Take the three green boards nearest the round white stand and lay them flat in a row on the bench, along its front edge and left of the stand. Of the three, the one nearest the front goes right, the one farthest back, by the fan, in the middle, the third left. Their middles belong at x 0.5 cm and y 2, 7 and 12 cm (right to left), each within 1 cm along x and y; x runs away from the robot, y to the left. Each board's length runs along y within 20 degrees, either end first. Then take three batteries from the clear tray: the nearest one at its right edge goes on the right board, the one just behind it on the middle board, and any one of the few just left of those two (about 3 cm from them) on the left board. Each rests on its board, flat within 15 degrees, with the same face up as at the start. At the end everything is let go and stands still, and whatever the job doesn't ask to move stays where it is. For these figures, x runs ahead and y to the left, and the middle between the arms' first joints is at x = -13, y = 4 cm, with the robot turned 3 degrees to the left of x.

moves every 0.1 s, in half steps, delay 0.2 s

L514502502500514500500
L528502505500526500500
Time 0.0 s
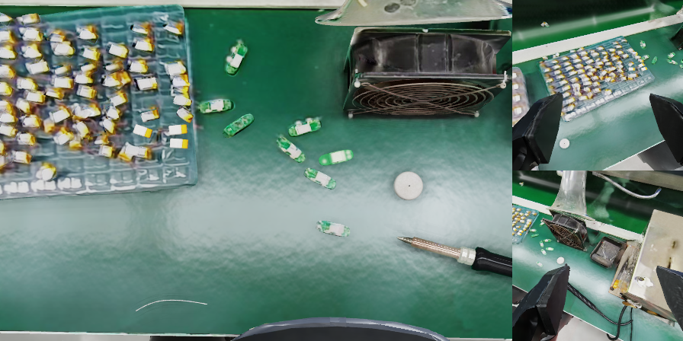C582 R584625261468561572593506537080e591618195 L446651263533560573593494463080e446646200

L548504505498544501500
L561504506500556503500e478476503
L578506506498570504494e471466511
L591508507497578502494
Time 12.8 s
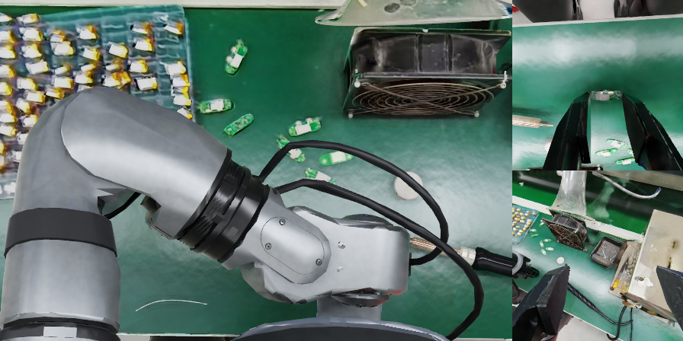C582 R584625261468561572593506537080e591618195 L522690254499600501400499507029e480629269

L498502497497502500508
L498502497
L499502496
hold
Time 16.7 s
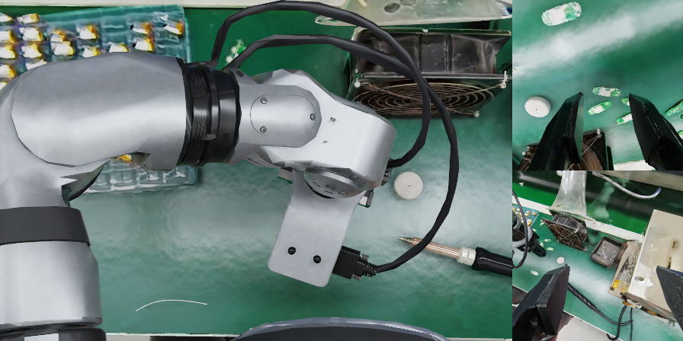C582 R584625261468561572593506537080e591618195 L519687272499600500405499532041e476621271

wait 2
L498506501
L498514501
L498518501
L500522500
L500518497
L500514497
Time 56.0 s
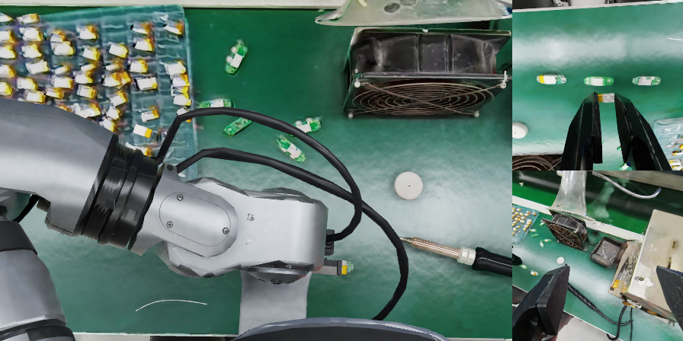C582 R584625261468561572593506537080e591618195 L509685256499600499400499507014e464627267

L500500493
L500498493
L500498493
L500498493
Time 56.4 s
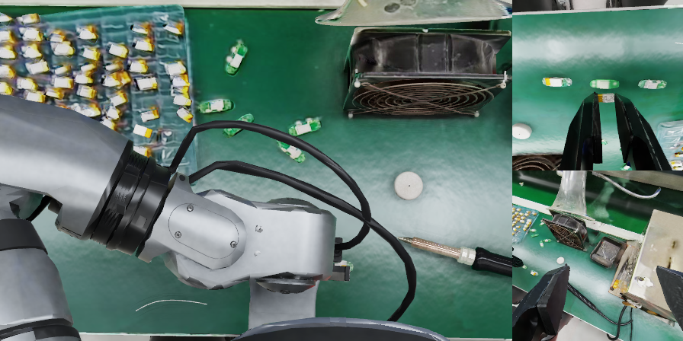C582 R584625261468561572593506537080e591618195 L509686255499600500400499505014e465627268

L500498493
L500498493
L500498493
L500498493
L500498493
L499498496
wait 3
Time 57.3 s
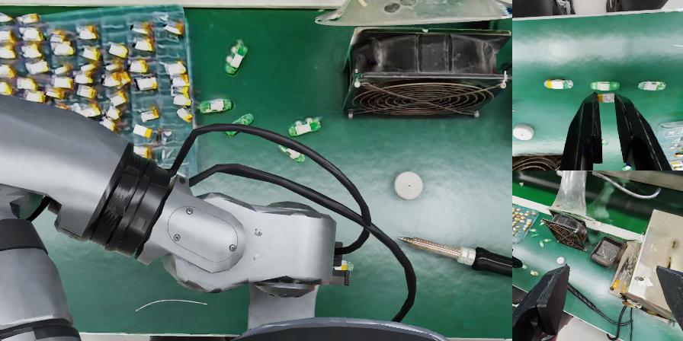C582 R584625261468561572593506537080e591618195 L509685255500600500400500507014e466628268

hold
L500508500
L501518502
L501522502
L501520502
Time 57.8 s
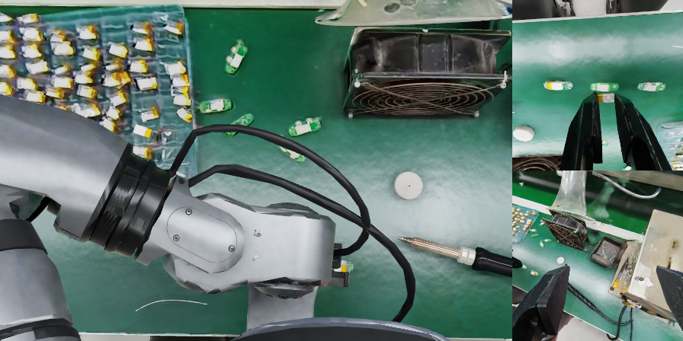C582 R584625261468561572593506537080e591618195 L509686254499600500400499507014e465628267

L501514502
L501510502e508494504
L501506502e508492504
hold
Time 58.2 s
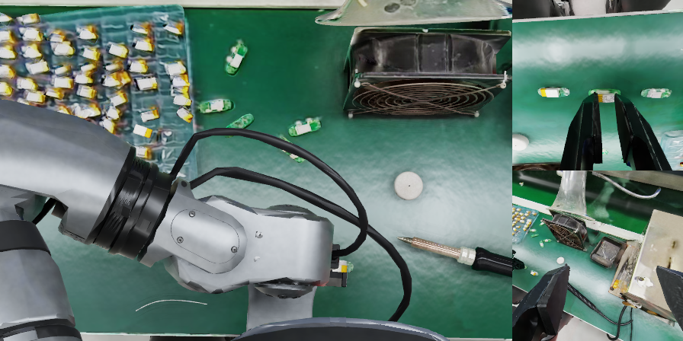C582 R584625261468561572593506537080e591618195 L509689255499600500400499507014e466629267

hold
hold
hold
L498500501501500502514
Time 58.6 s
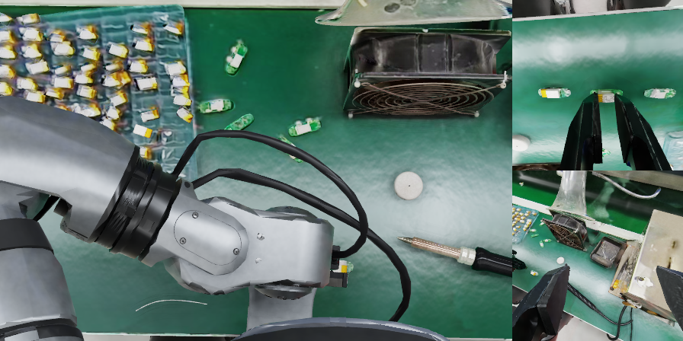C582 R584625261468561572593506537080e591618195 L509689255500600501400500508014e466629268

L500500503501500502510
L501500502500500500506
hold
hold
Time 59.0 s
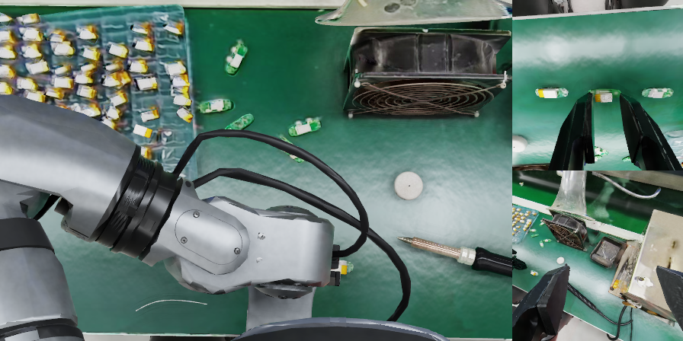C582 R584625261468561572593506537080e591618195 L509689255499600501400499508024e467628268

hold
L503482500
L503464500
L487456509500504500500
L473460521498508501500
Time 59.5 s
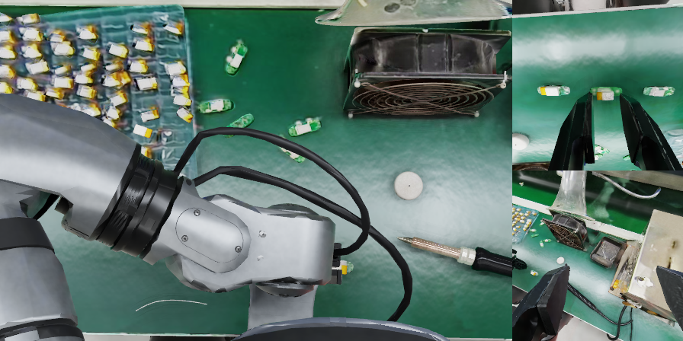C582 R584625261468561572593506537080e591618195 L509688255500600501400500508024e466627268

L448476544498514501500
L431490559497520500500
L411500578498524501500
L401502582497530502500
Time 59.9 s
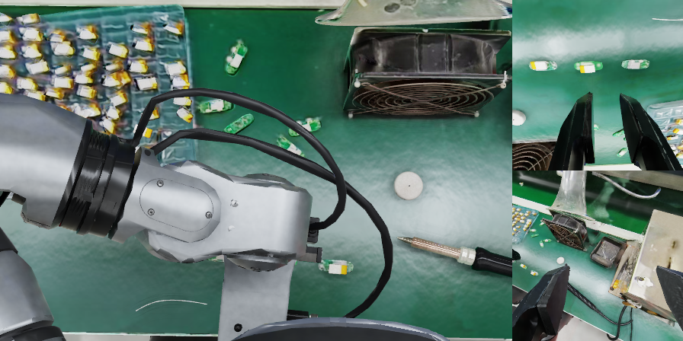C582 R584625261468561572593506537080e591618195 L503682262500600502401500511024e460620266

L402502584497530502500
L405502580498528504500
L422508563498520504500
L437514549501514504500
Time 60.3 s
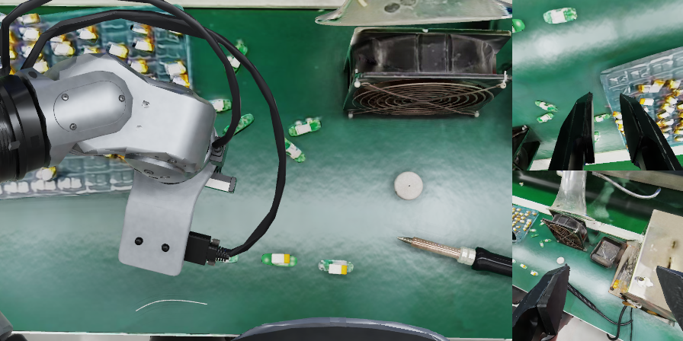C582 R584625261468561572593506537080e591618195 L489682276501600500404501526024e451613262

L462514529502506503500
L482512515
L493504507
L495502506
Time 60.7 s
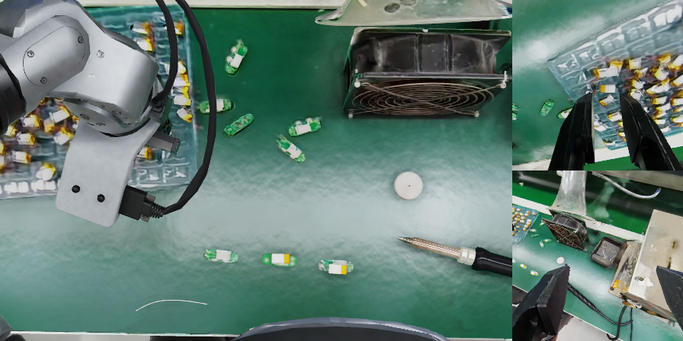C582 R584625261468561572593506537080e591618195 L480684283500600500406500534024e451613261

L495500503
L495500503
L495500503
L493500505
L495500506
L495500503
L495500503
L495500503
L495500503
L495500503
L495500506
L493500505
L495500503
L495500503
L495500503
L493500505
L493500505
L495500503
L495500503
L495500503
L495500503
L495500503
L495500503
L493508505
L493514505
L493520505
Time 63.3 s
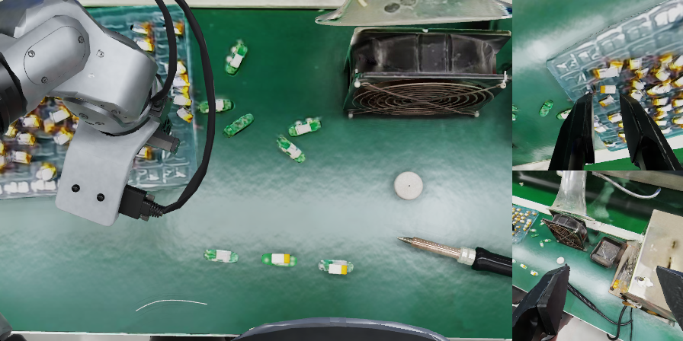C582 R584625261468561572593506537080e591618195 L480685283500600500406501534024e451614262

L495520506
L493514507
L493510507
L493506505
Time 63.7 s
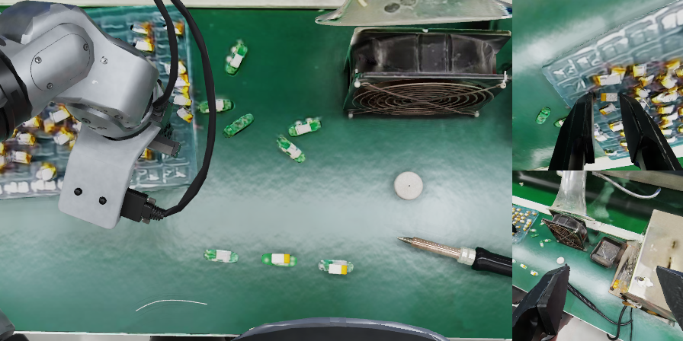C582 R584625261468561572593506537080e591618195 L480688283501600499406501535024e451615262

L495506503
L495504503
L494504502
L495504503
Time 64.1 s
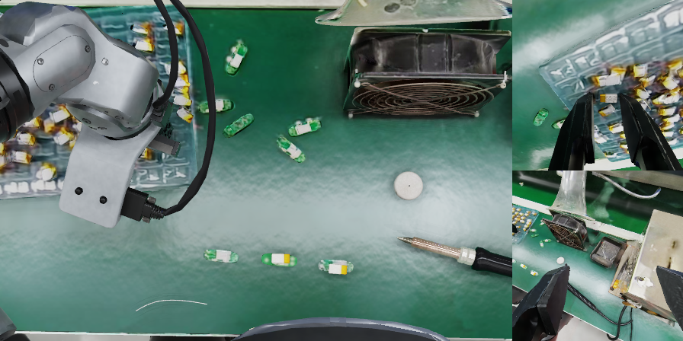C582 R584625261468561572593506537080e591618195 L480688283501600500406501535024e451616262

L495504503
L494504502
L495504503
L495504503
L494504502
L494502502501500502493
L494500502501500502493
L495500503501498502487
L497500502500498503490
L495500503500498503494
L495500503501500502495
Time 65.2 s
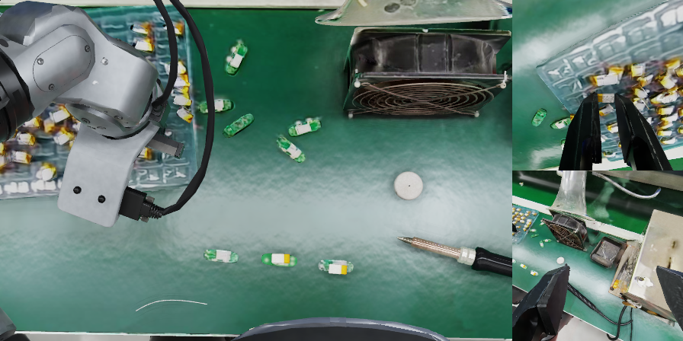C582 R584625261468561572593506537080e591618195 L479688283500600500406500535014e451616262

L495500503501498502495
L495500503501498502495
L495490503501498502505
L494478502
L507474485500494500500
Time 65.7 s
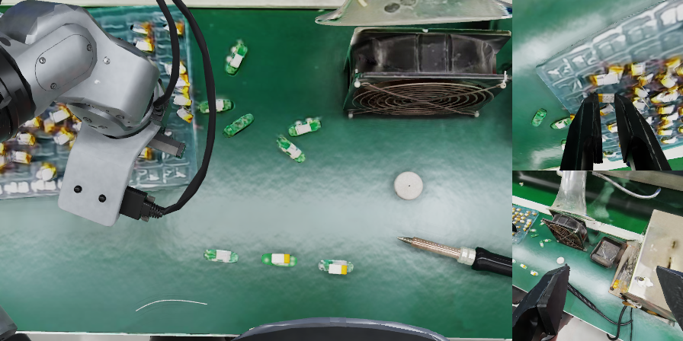C582 R584625261468561572593506537080e591618195 L479688283500600500406500535014e451616262

L517476466500488500500
L543484433500480500500
L559490410500472500500
L569496393499468498500
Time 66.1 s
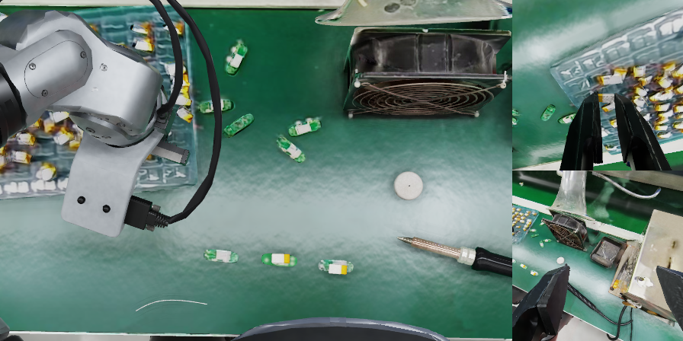C582 R584625261468561572593506537080e591618195 L481685280499600501405499532014e450614261

L568498388497466500500
L555500415500472500500e513554508
L541506434500476500500e519556509
L518506470503486500500
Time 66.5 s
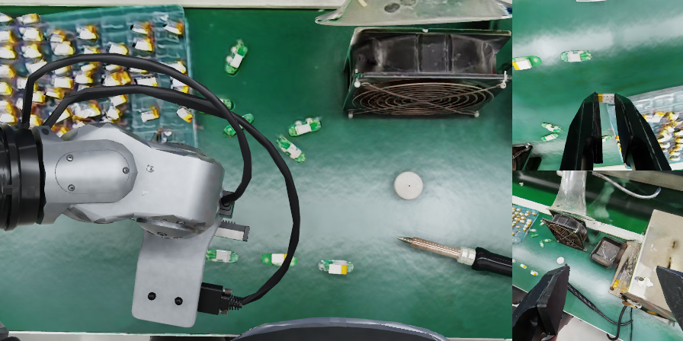C582 R584625261468561572593506537080e591618195 L492684262500600500401500516014e449618260

L508504494506494501500
hold
L498504497
L497502495
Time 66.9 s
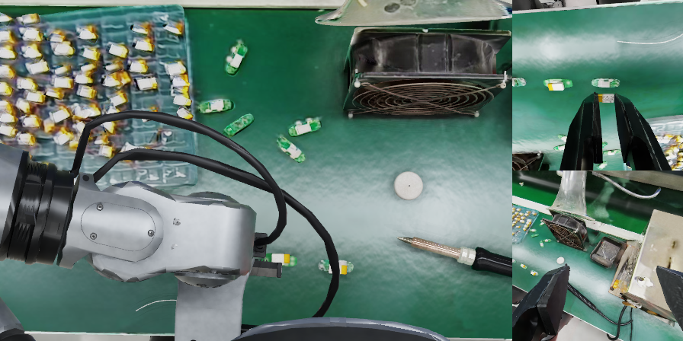C582 R584625261468561572593506537080e591618195 L497685256500600500400500507014e451624261

L497502495
L497502495
L497502495
L497502495
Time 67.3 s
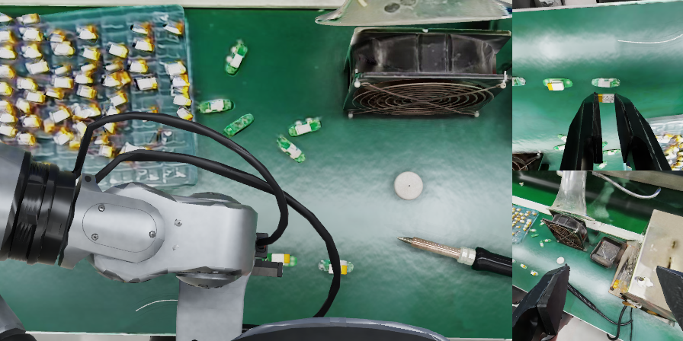C582 R584625261468561572593506537080e591618195 L497685257500600501400500507014e452624261

L497502495
L497502495
L497502495
hold
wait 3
